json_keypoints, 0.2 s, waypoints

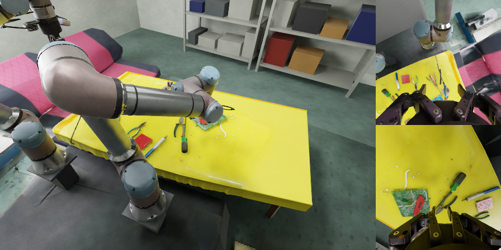R 442 -310 153, 21 29 -93, -80 60 1, 36. L 317 294 412, 0 0 -100, 36 93 0, 87. Camera -277 -577 823, 67 28 -69, 38 -92 0
{"right": {"points": [416.7, -344.5, 264.8, 464.0, -326.8, 152.4, 419.2, -293.1, 152.9]}, "left": {"points": [317.6, 294.8, 531.6, 336.7, 344.5, 411.4, 298.1, 244.4, 411.8]}}

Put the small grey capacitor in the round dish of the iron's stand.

{"right": {"points": [428.0, -331.7, 238.1, 469.5, -315.7, 123.2, 419.2, -291.1, 122.1]}, "left": {"points": [317.7, 294.5, 530.8, 336.3, 344.3, 410.5, 297.6, 243.9, 411.1]}}
